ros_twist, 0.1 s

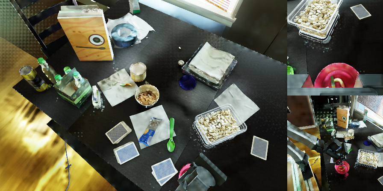R 263 -139 78, 61 -34 -71, -49 -87 0, 24. Camera 148 1 805, 46 17 -87, 31 -95 -1

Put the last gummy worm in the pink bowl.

twist: {linear: {x: 0.023, y: 0.027, z: 0.038}, angular: {x: 0.00, y: 0.00, z: 0.00}}
gripper: {position: 0.024}
